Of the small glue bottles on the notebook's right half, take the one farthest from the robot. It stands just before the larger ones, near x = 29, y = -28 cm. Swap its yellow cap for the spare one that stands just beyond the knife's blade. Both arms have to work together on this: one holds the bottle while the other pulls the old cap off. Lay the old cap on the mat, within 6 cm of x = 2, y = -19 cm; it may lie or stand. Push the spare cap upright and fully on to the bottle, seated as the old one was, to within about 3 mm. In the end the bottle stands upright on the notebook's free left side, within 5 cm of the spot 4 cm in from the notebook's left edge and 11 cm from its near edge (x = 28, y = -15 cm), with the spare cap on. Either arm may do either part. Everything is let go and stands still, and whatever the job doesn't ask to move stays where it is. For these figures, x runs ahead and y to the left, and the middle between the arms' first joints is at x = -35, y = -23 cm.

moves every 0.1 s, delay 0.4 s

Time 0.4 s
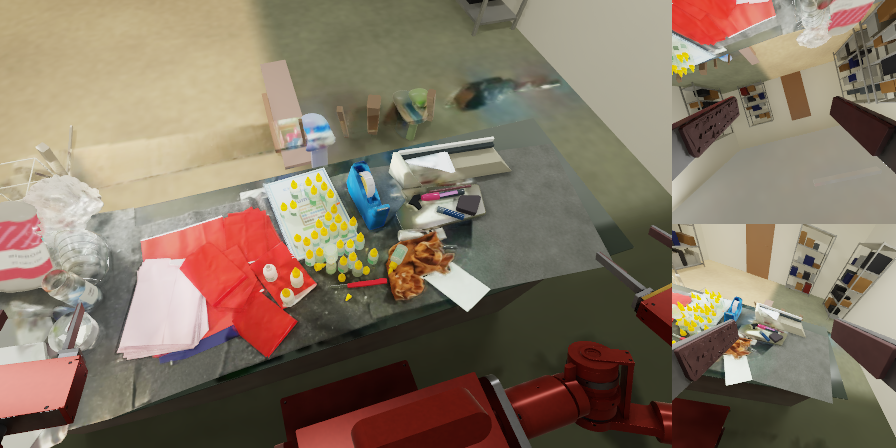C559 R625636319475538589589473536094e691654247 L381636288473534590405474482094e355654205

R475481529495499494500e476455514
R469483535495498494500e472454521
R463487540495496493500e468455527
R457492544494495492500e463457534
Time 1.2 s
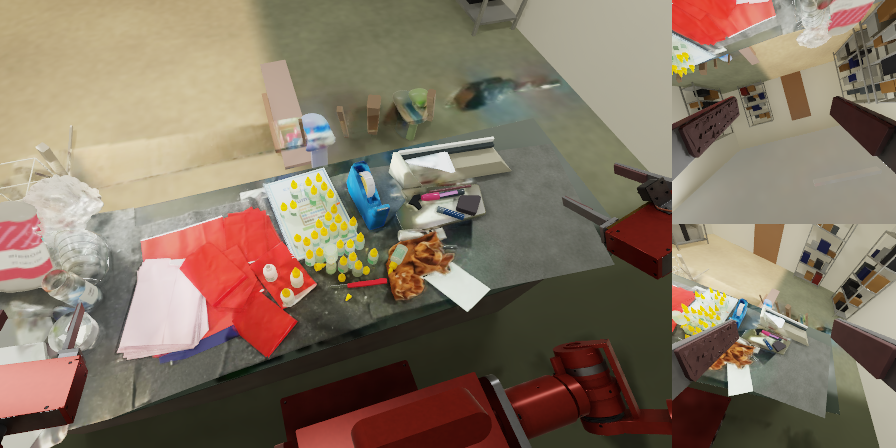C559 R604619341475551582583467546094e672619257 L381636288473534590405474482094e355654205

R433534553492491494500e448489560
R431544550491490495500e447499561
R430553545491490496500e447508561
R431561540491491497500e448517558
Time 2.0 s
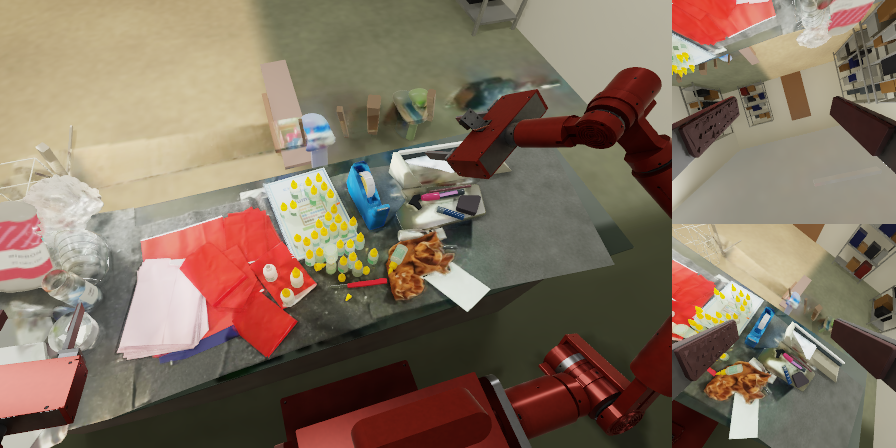C559 R551638383465570562565471570094e632607302 L381636288473534590405474482094e355654205

R450573506490494500500e461541532
R455569501491495501500e466540525
R461564498492495501500e471538520
R467557495493495501500e475535515
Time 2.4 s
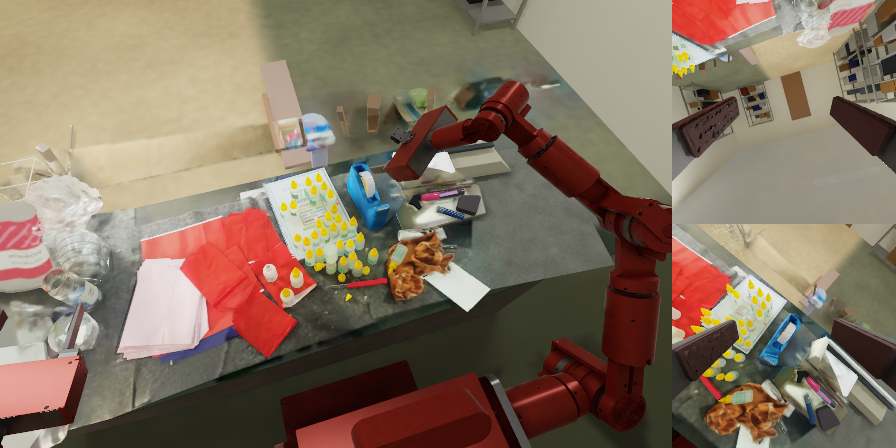C559 R524666394458578547556482581094e612620322 L381636288473534590405474482094e355654205

R473549493493496501500e479530511
R480539493495498500500e483525507
R486529493496498500500e489518505
R492517495e494510502
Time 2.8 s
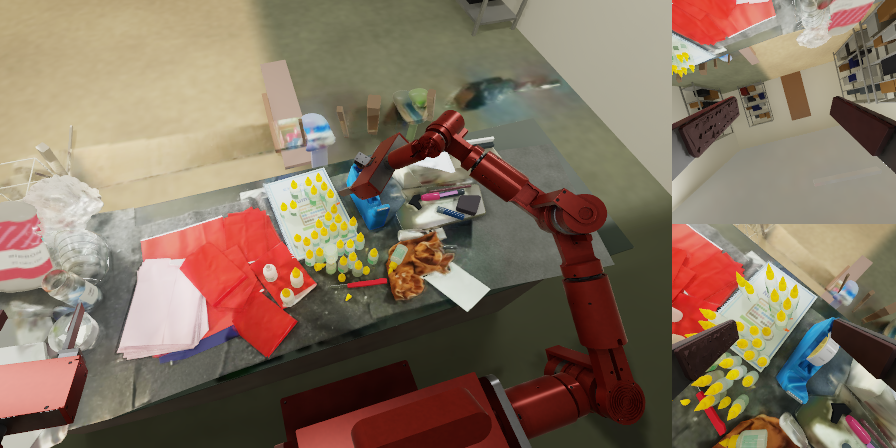C559 R506692395453581534550494586094e598636332 L381636288473534590405474482094e355654205

R497508497e498503501
R500503498
R501502498
R501502498
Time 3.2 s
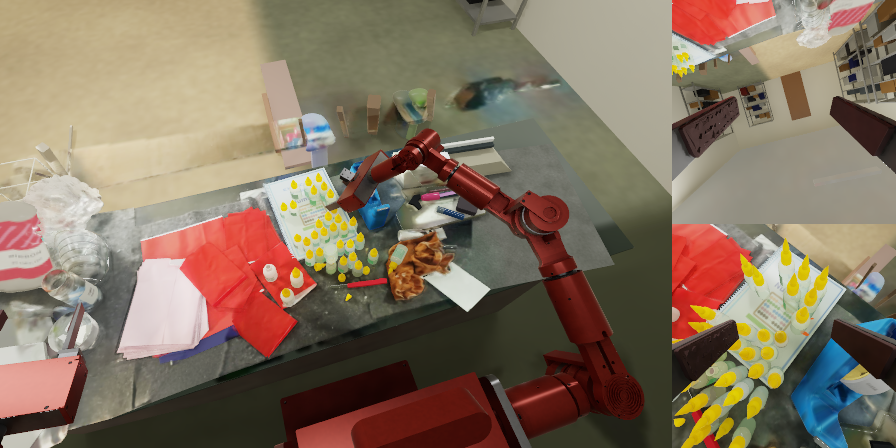C559 R498706393450583527548501588094e592645335 L381636288473534590405474482094e355654205

R501502498
hold
hold
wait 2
R500501500501497503460
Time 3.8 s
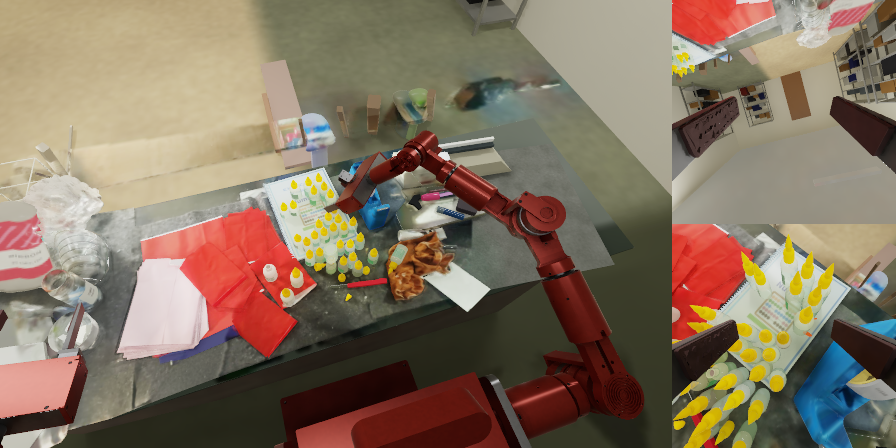C559 R497707393450583526548501588094e591646335 L381636288473534590405474482094e355654205

R499502500501493505460
R500503502501489508460
R499505500502487510464
R500506501502487510475
R500505501502486510491
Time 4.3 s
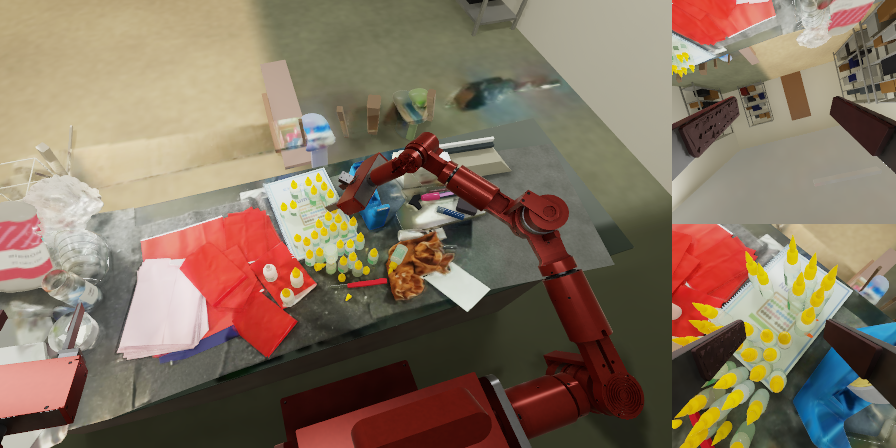C559 R497708392447581525544501590069e594647336 L381636288473534590405474482094e355654205

R500505500502486510500
R500505500501487510500
R500505501501487510500
R500506500501487510500
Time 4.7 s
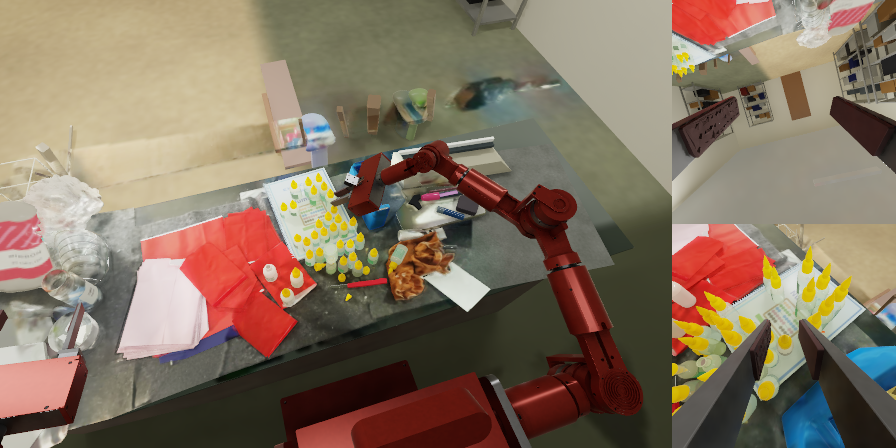C559 R496710392433573516525502597026e602655341 L381636288473534590405474482094e355654205

R499507499500492506500
R499507499500497503500
R499505499
R500505500500498501500
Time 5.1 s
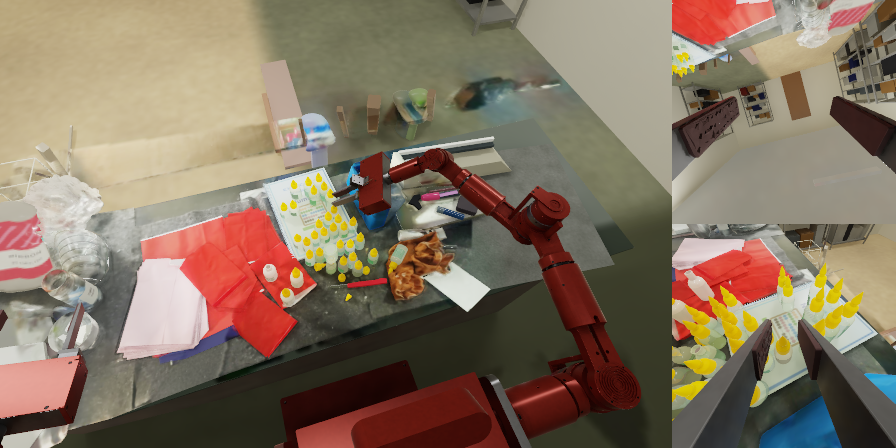C559 R496711393421561503504500600025e605666343 L381636288473534590405474482094e355654205

R500503500
R500503499
R500503499
R500504500
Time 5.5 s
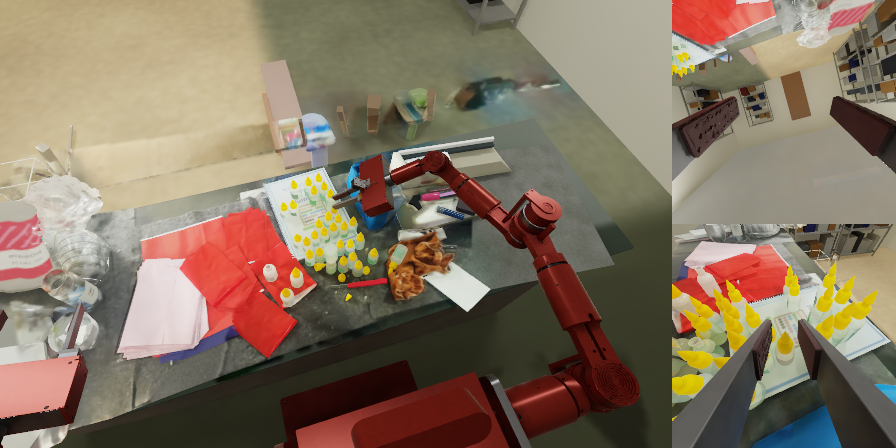C559 R496714393418558499498500600025e603671343 L381636288473534590405474482094e355654205

R500503500
R500503499
R500503500
R500504500
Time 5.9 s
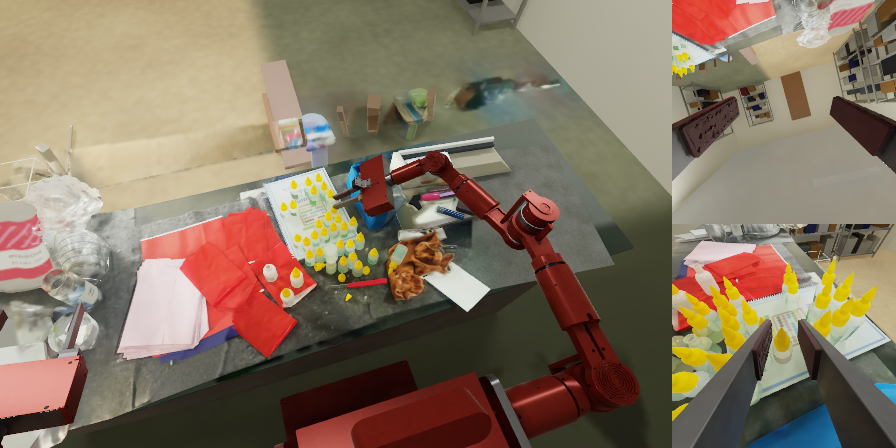C559 R497715393418557498497500600025e603672343 L381636288473534590405474482094e355654205

R500503500
R500503500
R500503500
R500504500
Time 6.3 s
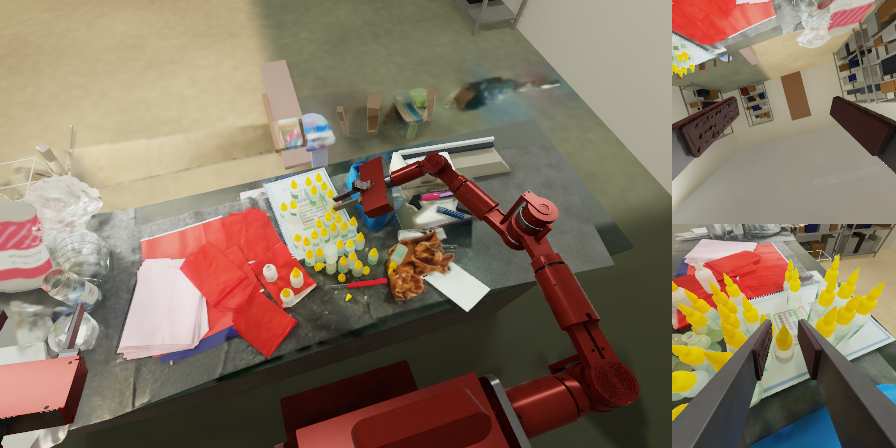C559 R496717392418558497497500600025e603673343 L381636288473534590405474482094e355654205

R500504500
R500502500
hold
hold
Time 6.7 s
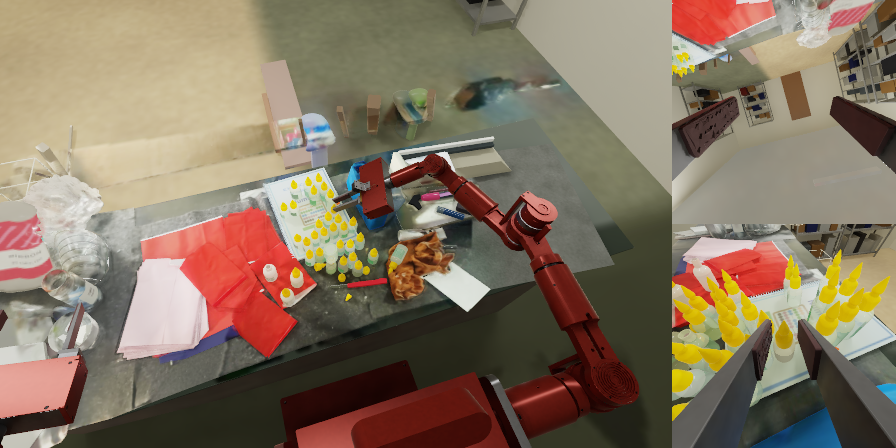C559 R496718392418558497497500600025e603673343 L381636288473534590405474482094e355654205

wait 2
R500499499
R500498499
R500498499
hold
R500499500500500500475
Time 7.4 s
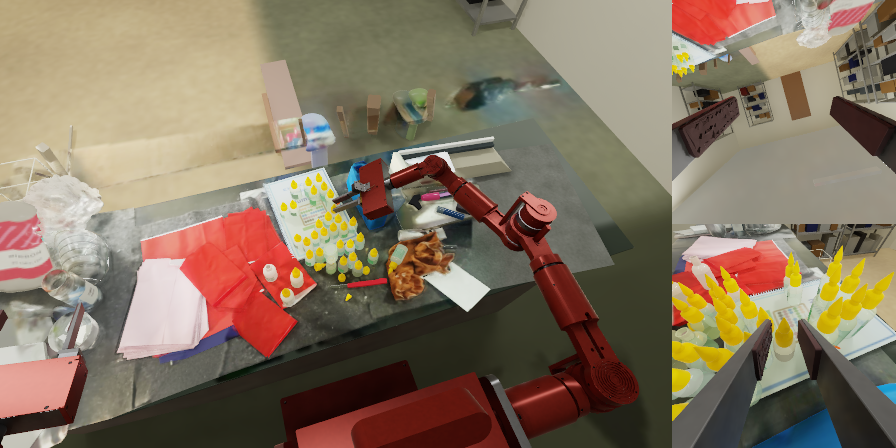C559 R496719392418558497497500600025e603674343 L381636288473534590405474482094e355654205

R500500500500500500475
R500500499500500500490
R500500499500500500491
R500500500500500500491
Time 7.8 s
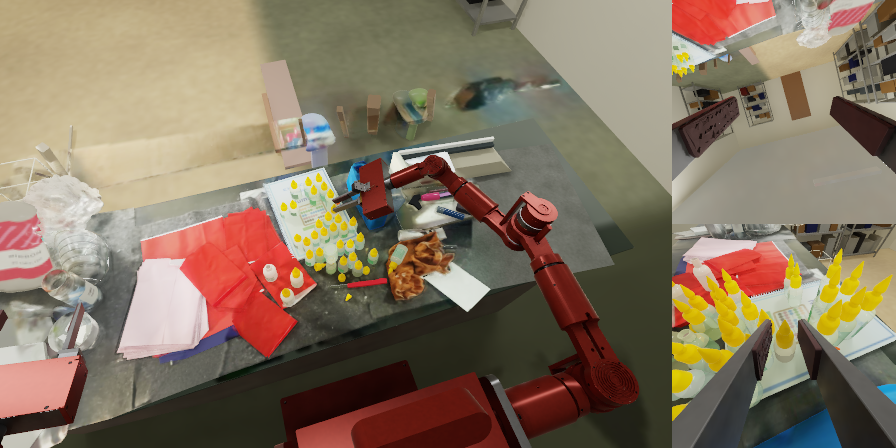C559 R496718392418557497497500600018e603674344 L381636288473534590405474482094e355654205

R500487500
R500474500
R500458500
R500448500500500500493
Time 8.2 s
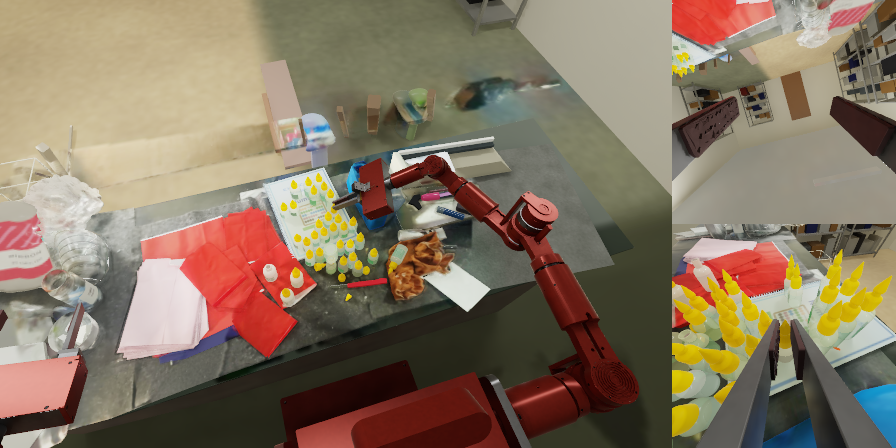C559 R496718392418557497497500600010e603673344 L381636288473534590405474482094e355654205

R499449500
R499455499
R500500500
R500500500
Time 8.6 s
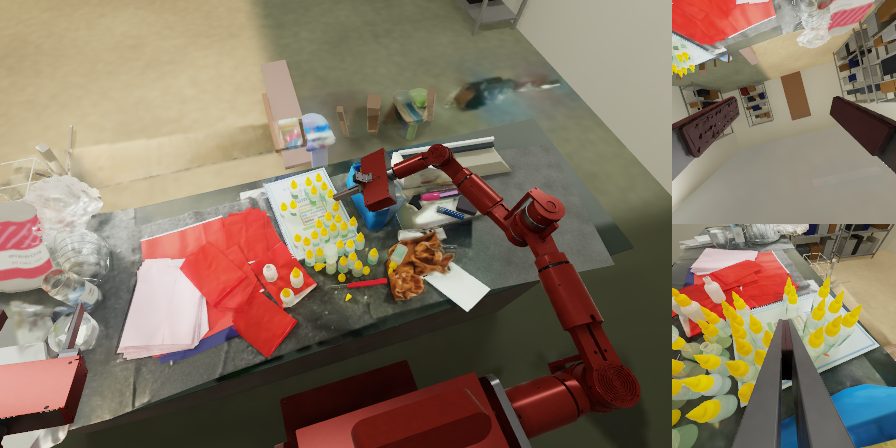C559 R497705393418557498498500600000e602667343 L381636288473534590405474482094e355654205

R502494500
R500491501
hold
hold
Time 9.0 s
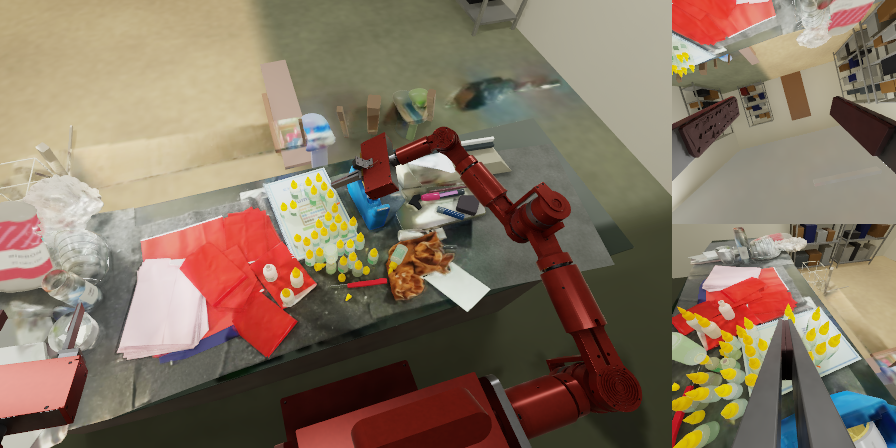C559 R496694392418557497497500600000e599660341 L381636288473534590405474482094e355654205

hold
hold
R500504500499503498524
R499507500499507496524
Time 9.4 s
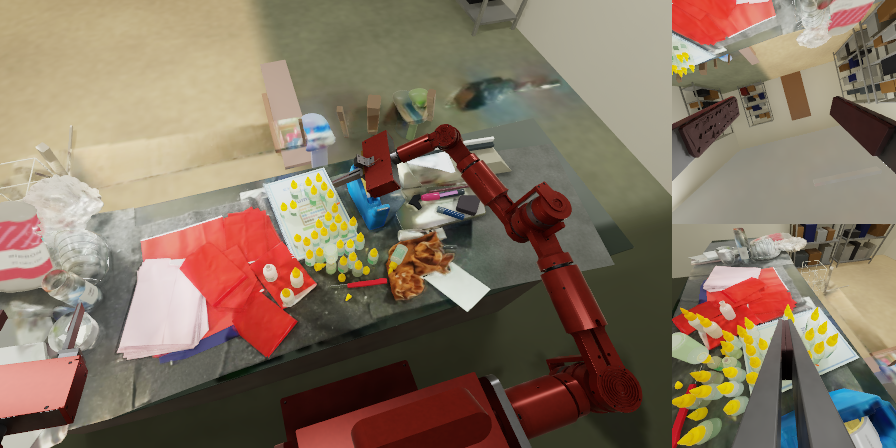C559 R496691393417556498497500600000e599659341 L381636288473534590405474482094e355654205

R500511501499510493513
R501513502498512492500
R500507501499507495500
R500507501500507495500
R500510501499510494500
R500507500499507496500
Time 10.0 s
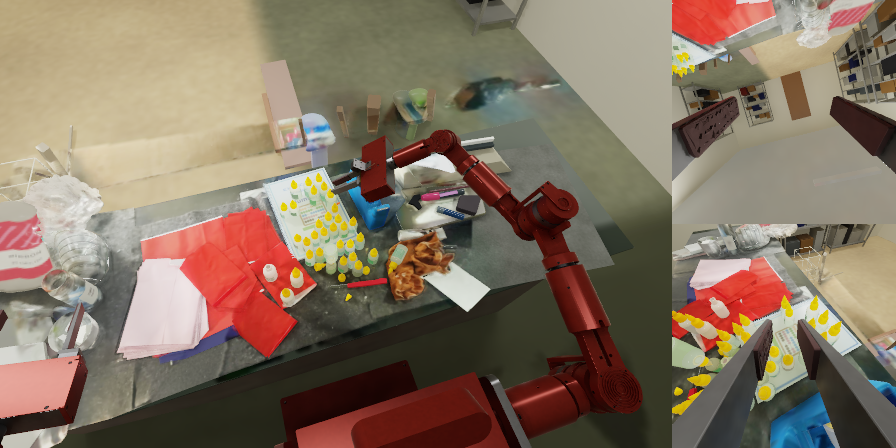C559 R496696392422563505509503600024e602657341 L381636288473534590405474482094e355654205

R500506501499506496500
R499508501499507495500
R499508500499507495500
R500505500499505497500
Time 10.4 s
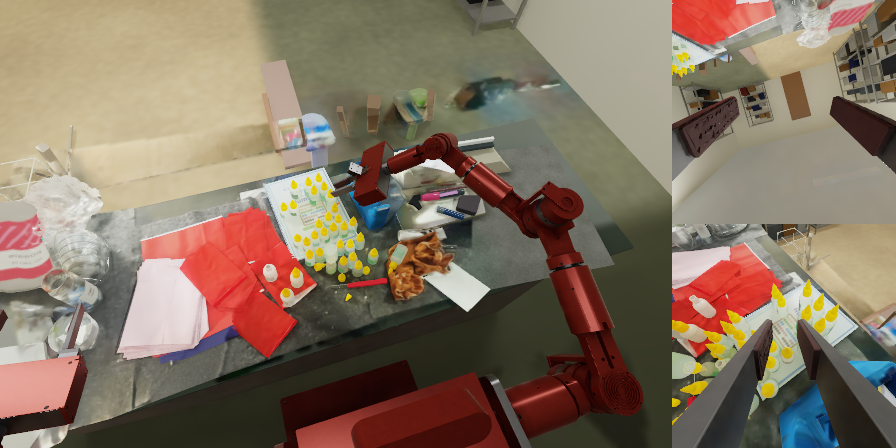C559 R496699393429569513522504598024e602653340 L381636288473534590405474482094e355654205

R500504501500504497500
R500505501500505496500
R499505500499505496500
R499505500499505497500
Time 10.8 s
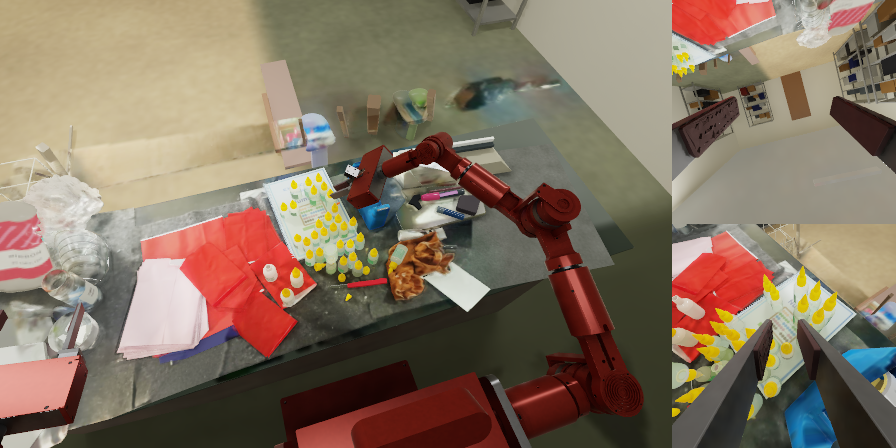C559 R496702393435573518531504595024e600651339 L381636288473534590405474482094e355654205

R499504500500504497500
R500504500500504497500
R500504500499504498500
R500504501499503498500
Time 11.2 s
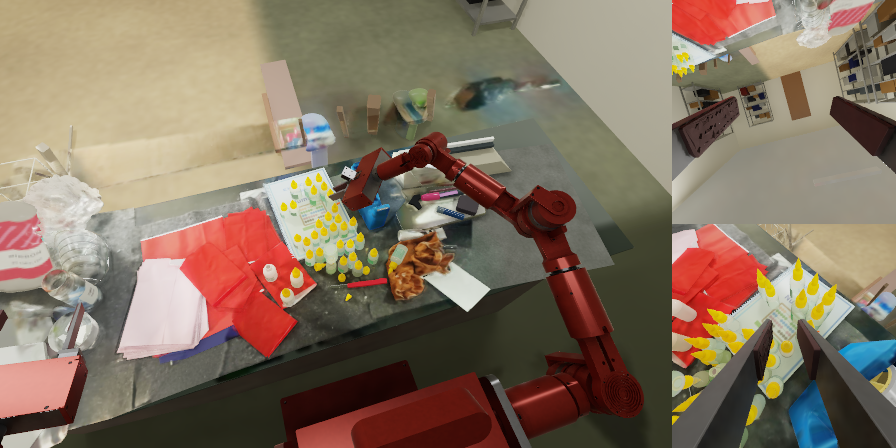C559 R496704393440577522538504592024e597649338 L381636288473534590405474482094e355654205

R500504500499503498500
R499503500500503498500
R499503500500503498500
R500503500499503498500
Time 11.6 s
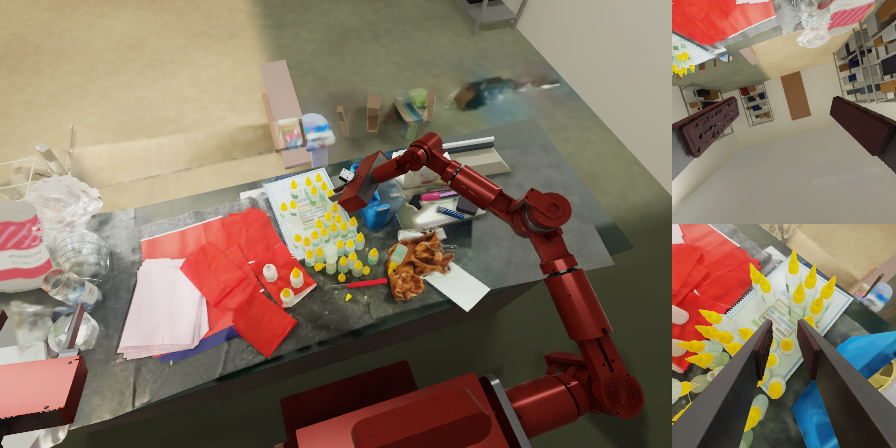C559 R496706393443579524543503590024e595648337 L381636288473534590405474482094e355654205

R500503500499503498500
R500503500500503498500
R500503500500503498500
R500503500500503498500
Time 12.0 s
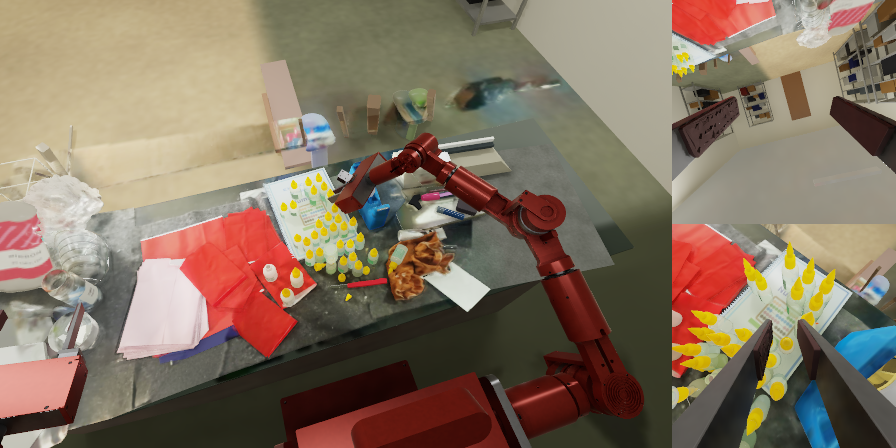C559 R495707393447581526548503588024e592647336 L381636288473534590405474482094e355654205

R500504499499503497500
R500502500
hold
hold
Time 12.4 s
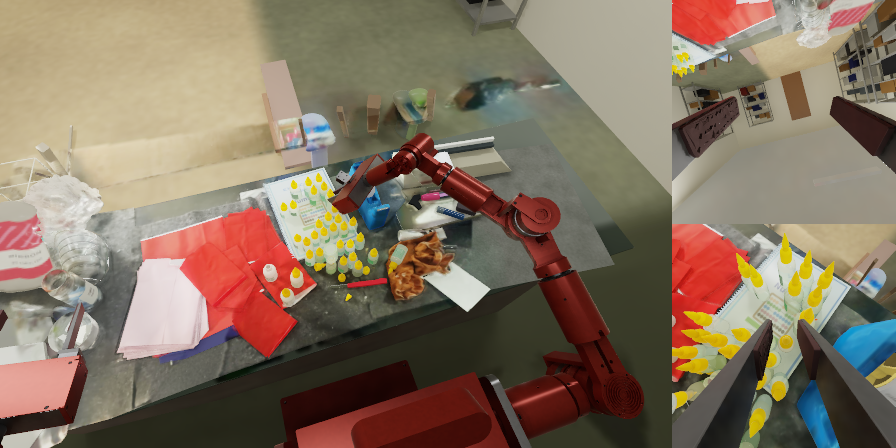C559 R495709393451582528552502585024e589647335 L381636288473534590405474482094e355654205

hold
hold
R500504500
R500507500
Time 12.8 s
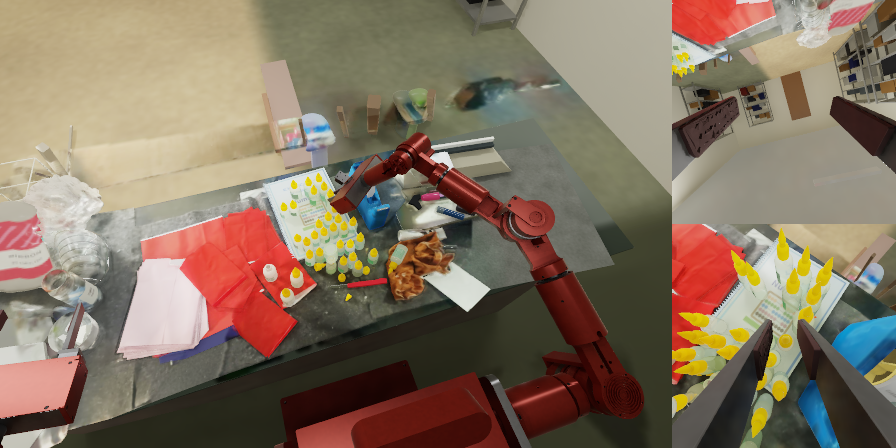C559 R495709394453584529554501584024e587647334 L381636288473534590405474482094e355654205

R500506500
R500505500
R500506500
R500506501
R500505501
R500504500
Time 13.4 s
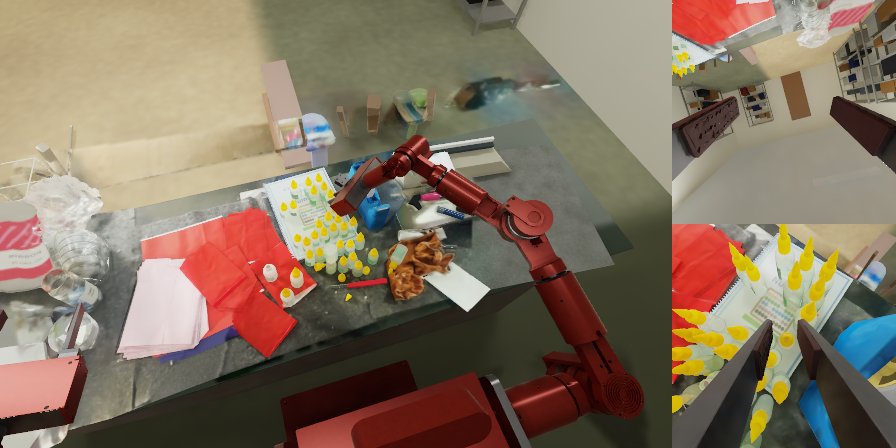C559 R495711393454584528554501584024e587647334 L381636288473534590405474482094e355654205

R500503500
R500504500
R500504500
R501504501
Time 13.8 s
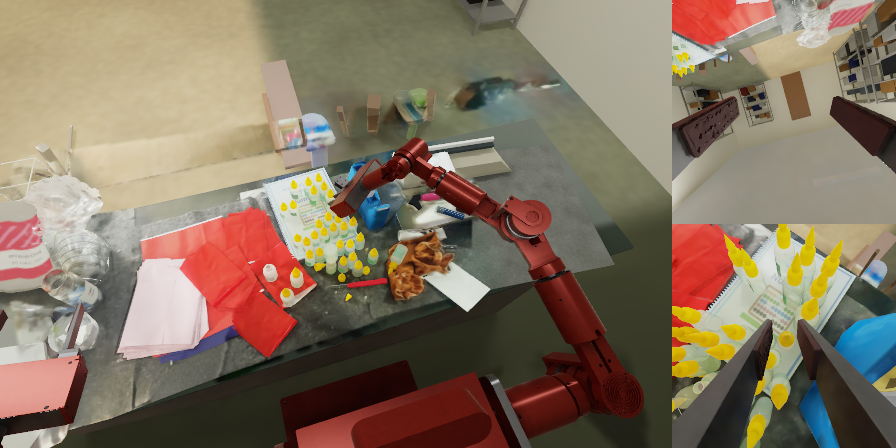C559 R495714393454584528554501584024e587648335 L381636288473534590405474482094e355654205

R500503501
R500503500
R500503500
R500503500
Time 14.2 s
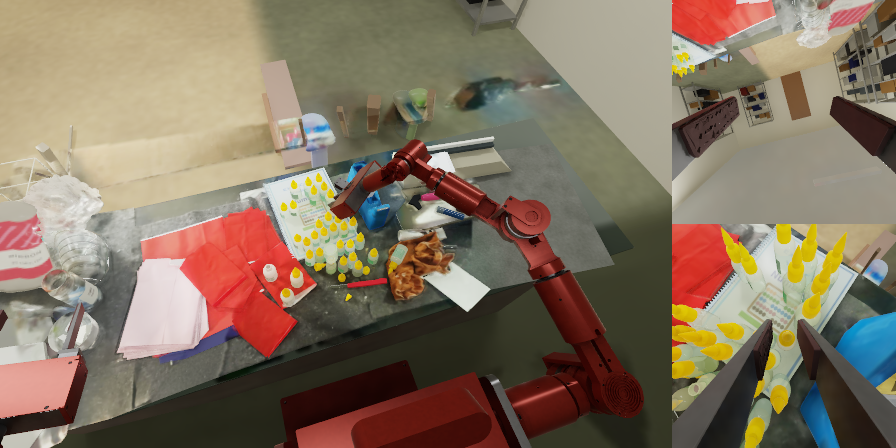C559 R495715393454584528554501584024e587649335 L381636288473534590405474482094e355654205

R500503500
R500503500
R500503500
R500503501
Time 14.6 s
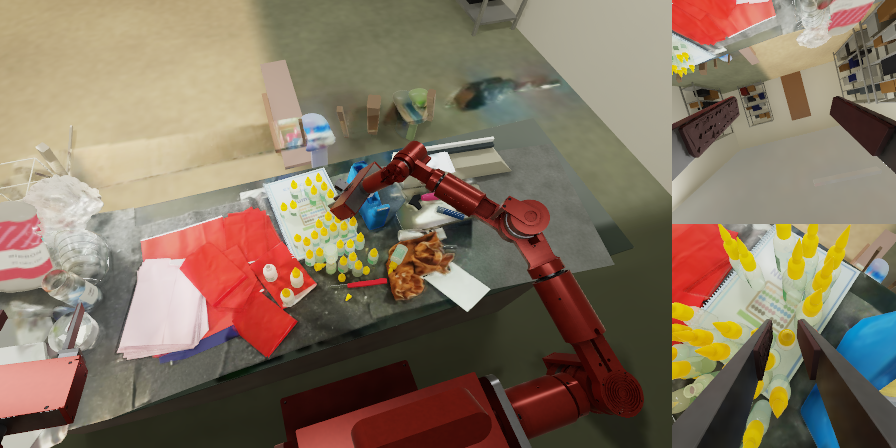C559 R495717393454584528554501584024e587650335 L381636288473534590405474482094e355654205

R500503500
Re504504503
Re504503502
hold
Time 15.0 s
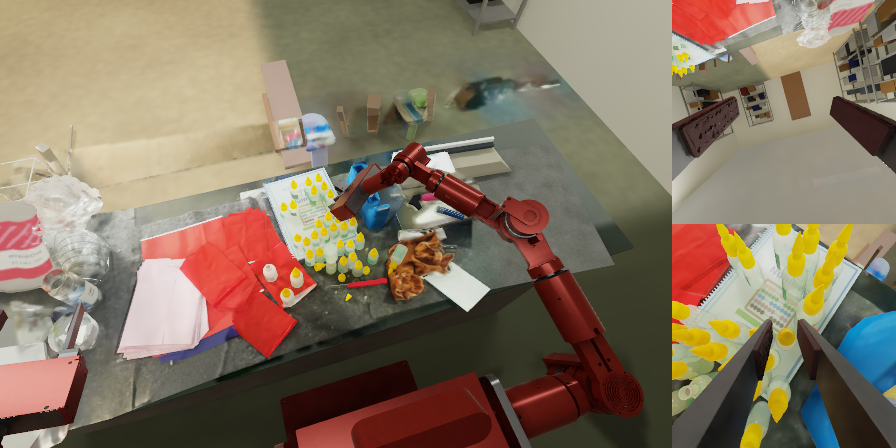C559 R496718393454584528554501584024e588650335 L381636288473534590405474482094e355654205

hold
hold
hold
hold
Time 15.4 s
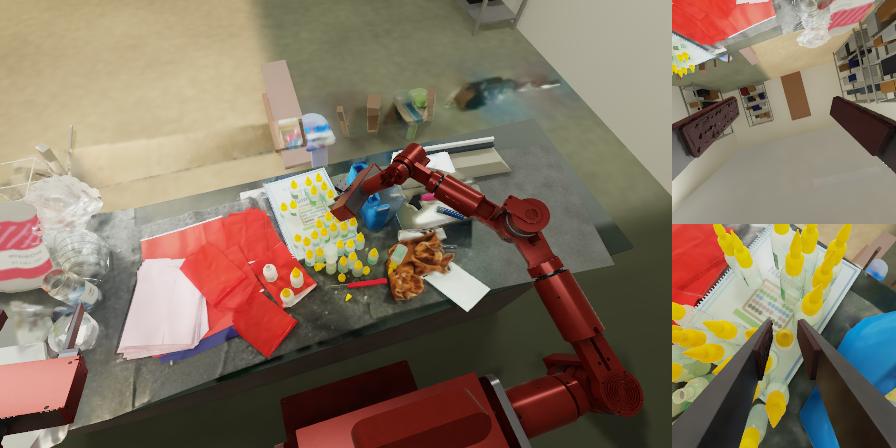C559 R495718394454584529554500584024e588651336 L381636288473534590405474482094e355654205

R500501501
R500501500500500500476
R500500500500500500476
R500500501500500501487
R500500500500500500487
R501500500500500500487
hold
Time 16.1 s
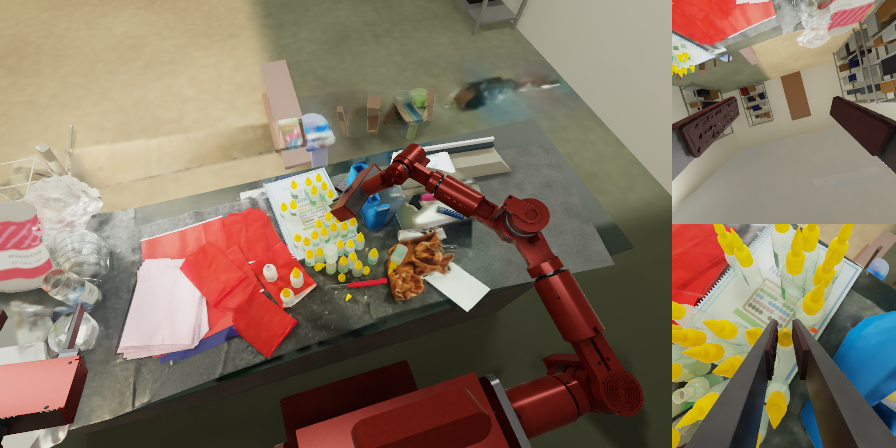C559 R495719394454584529554501584014e588652336 L381636288473534590405474482094e355654205

hold
hold
hold
R500492500
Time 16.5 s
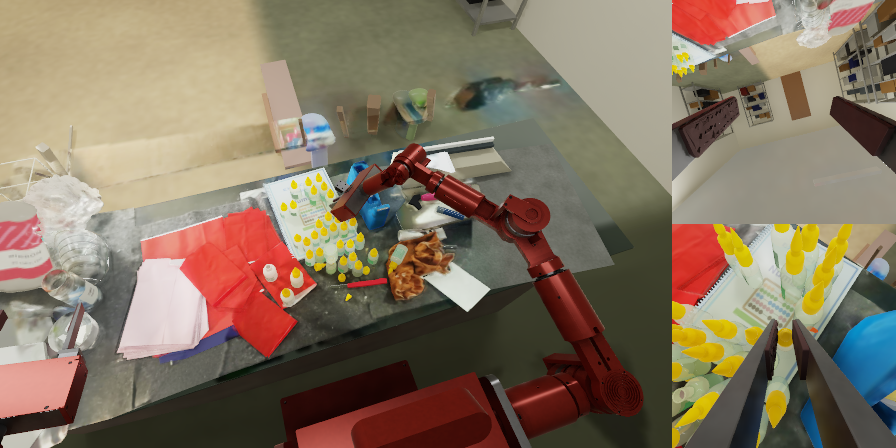C559 R496719394453584529554501584014e588652336 L381636288473534590405474482094e355654205

R500484500
R499472500
R499464500
R499459500
R499458499
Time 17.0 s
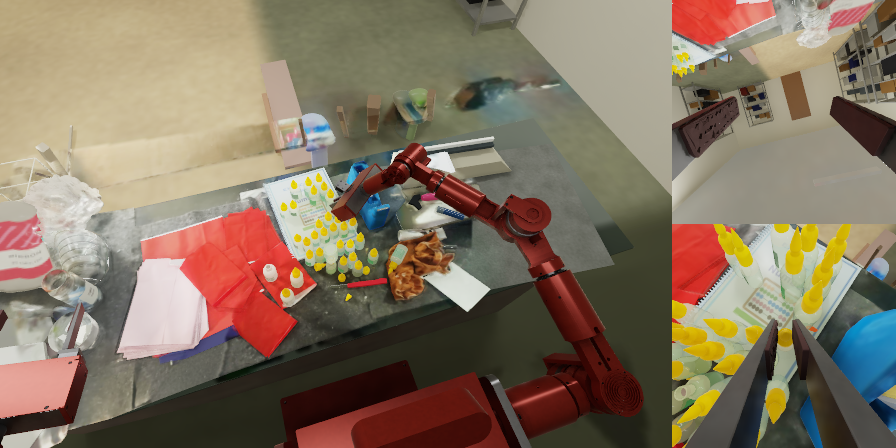C559 R496717394454584529554501584014e588651336 L381636288473534590405474482094e355654205

R499463499
R499470499
R499484499
R499495499
